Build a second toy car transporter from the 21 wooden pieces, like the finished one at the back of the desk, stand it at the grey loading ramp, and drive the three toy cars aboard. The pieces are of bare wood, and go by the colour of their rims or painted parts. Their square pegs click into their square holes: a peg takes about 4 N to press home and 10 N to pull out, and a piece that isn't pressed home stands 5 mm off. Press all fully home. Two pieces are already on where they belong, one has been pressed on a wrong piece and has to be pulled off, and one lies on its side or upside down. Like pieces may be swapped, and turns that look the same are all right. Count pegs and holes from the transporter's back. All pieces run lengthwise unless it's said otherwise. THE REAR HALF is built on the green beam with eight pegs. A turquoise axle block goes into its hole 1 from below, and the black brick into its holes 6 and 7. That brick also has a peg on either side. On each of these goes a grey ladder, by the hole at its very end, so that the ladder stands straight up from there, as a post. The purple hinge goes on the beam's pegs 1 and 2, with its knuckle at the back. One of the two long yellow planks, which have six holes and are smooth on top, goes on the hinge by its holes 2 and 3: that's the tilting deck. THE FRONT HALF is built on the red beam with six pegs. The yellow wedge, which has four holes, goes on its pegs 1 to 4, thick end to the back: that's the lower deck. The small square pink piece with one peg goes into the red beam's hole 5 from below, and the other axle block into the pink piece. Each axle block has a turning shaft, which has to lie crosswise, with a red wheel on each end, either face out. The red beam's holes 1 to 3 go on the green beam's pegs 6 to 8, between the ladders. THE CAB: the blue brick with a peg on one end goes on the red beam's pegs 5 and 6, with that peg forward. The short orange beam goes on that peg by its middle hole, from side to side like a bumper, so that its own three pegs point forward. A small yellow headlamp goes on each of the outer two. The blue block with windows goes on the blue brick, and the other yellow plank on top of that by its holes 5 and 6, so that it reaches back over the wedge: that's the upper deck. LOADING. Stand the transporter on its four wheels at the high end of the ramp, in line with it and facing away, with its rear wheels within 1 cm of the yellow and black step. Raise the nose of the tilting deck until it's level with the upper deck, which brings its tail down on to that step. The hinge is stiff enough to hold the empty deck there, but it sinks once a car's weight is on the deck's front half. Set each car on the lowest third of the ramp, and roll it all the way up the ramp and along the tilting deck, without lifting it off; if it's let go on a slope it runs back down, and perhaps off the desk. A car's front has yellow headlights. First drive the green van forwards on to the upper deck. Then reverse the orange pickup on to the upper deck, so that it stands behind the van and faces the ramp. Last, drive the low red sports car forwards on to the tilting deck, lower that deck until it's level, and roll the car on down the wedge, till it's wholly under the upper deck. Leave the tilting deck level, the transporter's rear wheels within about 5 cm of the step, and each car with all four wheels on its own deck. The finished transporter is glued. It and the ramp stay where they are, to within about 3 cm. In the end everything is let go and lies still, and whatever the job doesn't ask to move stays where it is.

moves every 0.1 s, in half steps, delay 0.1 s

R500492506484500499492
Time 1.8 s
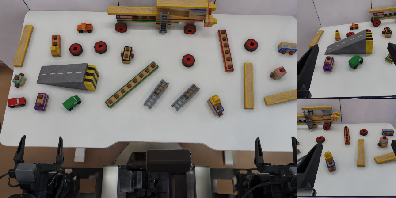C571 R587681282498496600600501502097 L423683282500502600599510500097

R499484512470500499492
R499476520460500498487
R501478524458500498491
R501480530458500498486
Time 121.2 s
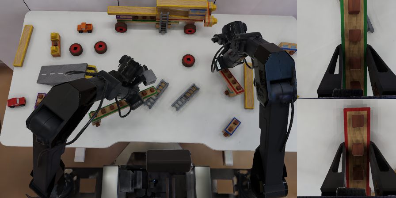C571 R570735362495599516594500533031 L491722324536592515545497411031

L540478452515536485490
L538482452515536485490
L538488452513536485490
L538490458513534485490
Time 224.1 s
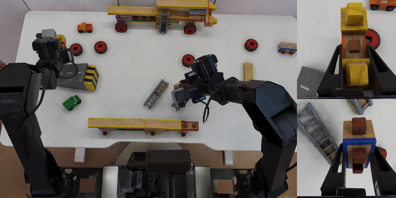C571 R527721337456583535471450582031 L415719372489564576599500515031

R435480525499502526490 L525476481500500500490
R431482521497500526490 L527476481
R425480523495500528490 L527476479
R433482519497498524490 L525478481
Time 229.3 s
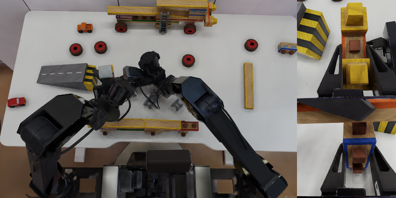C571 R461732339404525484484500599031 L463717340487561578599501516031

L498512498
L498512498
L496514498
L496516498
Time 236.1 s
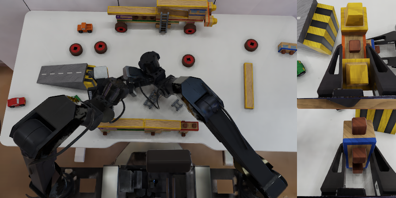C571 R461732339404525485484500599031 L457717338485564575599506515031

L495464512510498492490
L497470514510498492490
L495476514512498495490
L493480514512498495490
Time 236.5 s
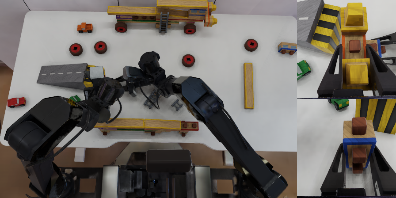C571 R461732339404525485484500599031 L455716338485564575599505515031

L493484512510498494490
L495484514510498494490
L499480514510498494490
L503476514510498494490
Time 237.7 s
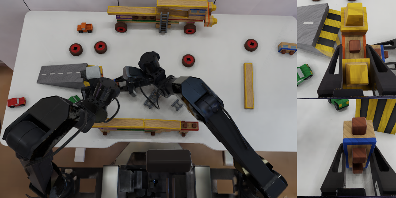C571 R461732339404525484484500599031 L453715339486561578599503516031

hold
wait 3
L522506503
L540510504
L538512504
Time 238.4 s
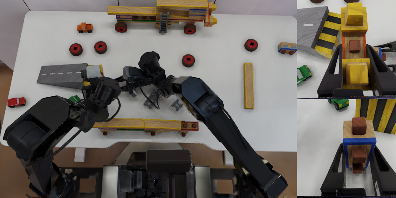C571 R461732339404525484484500599031 L455714340485560578598502517031

L530514501496502500490
L528510503
L528510503
L518508501
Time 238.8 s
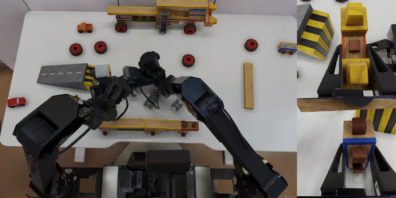C571 R461732339404525484484500599031 L461716341486561578599501517031

L508510498
L502512498
L500514498
L500514498
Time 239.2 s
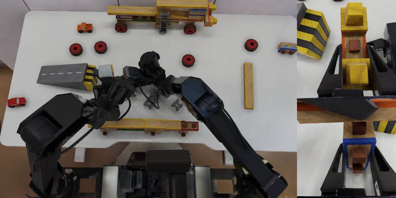C571 R461732339404525484484500599031 L463717341486561578599501517031

L500516496
L500520496
L500520496
L500520496
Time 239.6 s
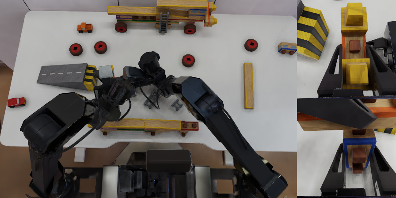C571 R461732339404525484484500599031 L463718341486561578599501517031

L500514496
L498510496
L498510496
L498510496
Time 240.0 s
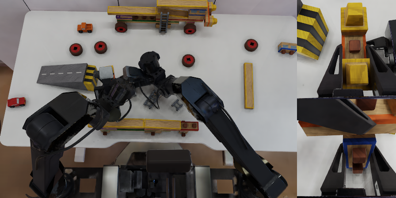C571 R461732339404525485484500599031 L463719341486561578599500517031

L498510496
L498510496
L498508496
L498508496
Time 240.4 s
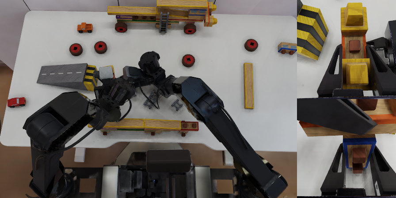C571 R461732339404525485484500599031 L463719341486560579599500517031

L498508496
L498508496
L498508496
L498506496
L498506496
L498506496
L498506496
L498506498
L500506498
L498504498
L498504498
L500506498
L496500500
L492494504
L494500502
L498504500
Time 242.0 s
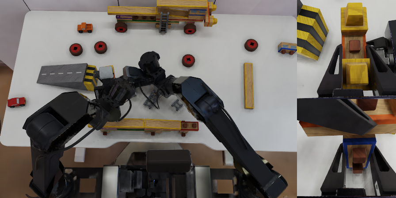C571 R461732339404525485484500599031 L463719341487561578599500517031

L504500494
L510494490
L506500492
L504506498
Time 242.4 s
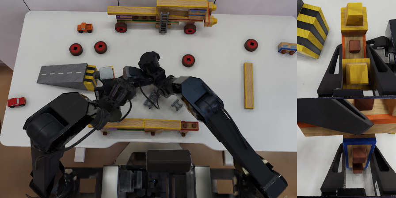C571 R461732339404525485484500599031 L463719341485561578598501518031

L498500498
L492494496
L494500498
L496504500
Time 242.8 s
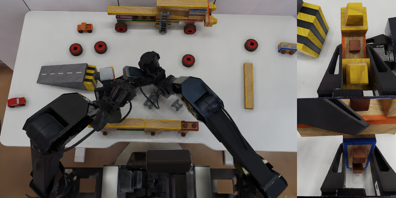C571 R461732339404525485484500599031 L463719340486561578599501517031

L502500508
L505496514
L507496514
L506500510
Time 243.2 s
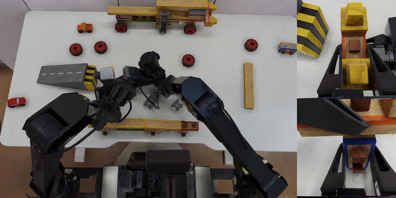C571 R461732339404525485484500599031 L463719340486561578599502517031

L504504508
L502500504
L498496500
L498500500
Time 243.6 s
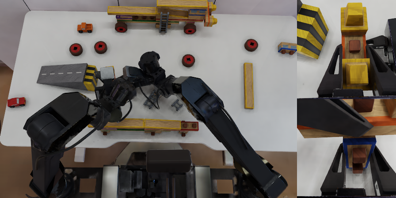C571 R461732339404525485484500599031 L463719341486561578599502517031

L498506500
L498506500
L500504500
L500504500
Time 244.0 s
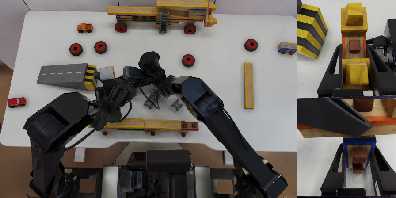C571 R461732339404525485484500599031 L463719341486560579599501517031

L498504500
L498504500
L498504500
L498504500
L498504500
L500504500
L498504500
L498504500
L500504500
L498504500
L504500502
L510496502
L508500502
L502504502
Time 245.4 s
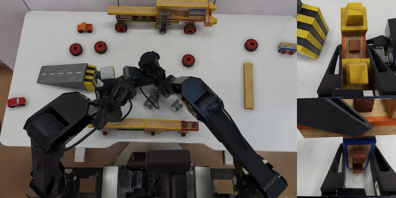C571 R461732339404525485484500599031 L463719341485561578599502517031

L494500502
L484494499
L490500500
L492504500
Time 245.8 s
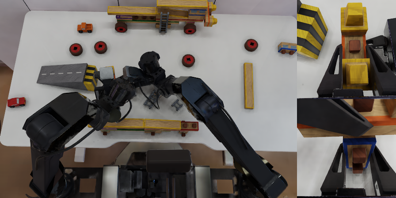C571 R461732339404525485484500599031 L463719341487561578599500516031

L498500496
L502494490
L500500492
L500504498
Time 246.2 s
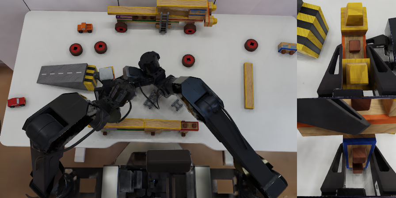C571 R461732339404525485484500599031 L463719340486561578599501517031

L500500510
L497494520
L499500514
L500504508
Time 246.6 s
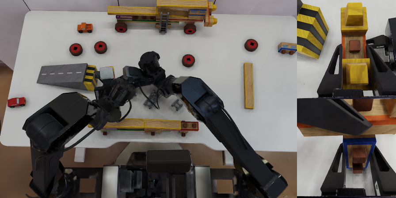C571 R461732339404525485484500599031 L463719341486561578599502516031

L506500498
L513494487
L507500488
L504504494
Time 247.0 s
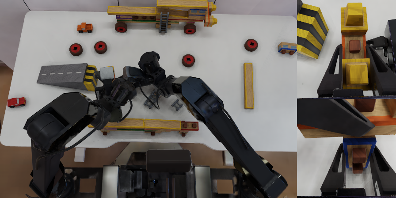C571 R461732339404525485484499599031 L463719341485560578598501518031

L492500506
L481494515
L487500511
L490504508
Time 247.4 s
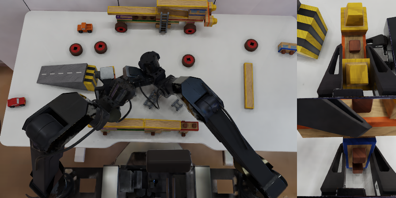C571 R461732339404525485484500599031 L463719341487561578599501515031

L502500506
L512496509
L510500504
L506504502
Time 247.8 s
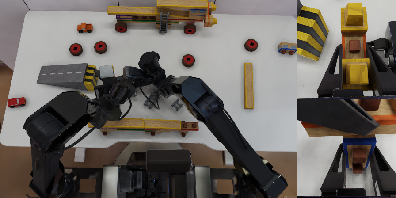C571 R461732339404525485484500599031 L463719342485561578599502517031

L496500492
L491496484
L487496479
L493500488
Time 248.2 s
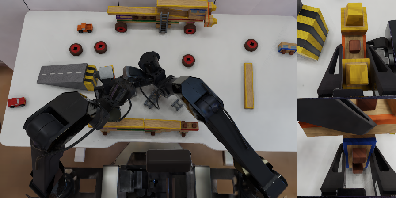C571 R461732339404525484483500599031 L463720340486561578599501516031

L498500500
R504500508 L504490510
R504500508 L507486514
R504500506 L507488514
